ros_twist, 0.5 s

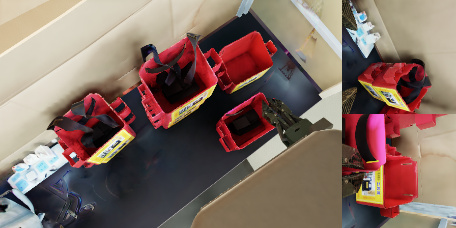R 198 -299 127, 91 3 -42, 2 -100 -3, 6. L 226 382 260, 73 -38 -57, -46 -89 -1, 95. Camera 179 50 992, 15 -9 -98, -51 -86 0

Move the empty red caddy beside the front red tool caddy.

right_twist: {linear: {x: 0.001, y: -0.001, z: 0.000}, angular: {x: 0.00, y: -0.01, z: 0.00}}
right_gripper: {position: 0.032}
left_twist: {linear: {x: 0.000, y: 0.000, z: 0.000}, angular: {x: 0.00, y: 0.00, z: 0.00}}
left_gripper: {position: 0.095}
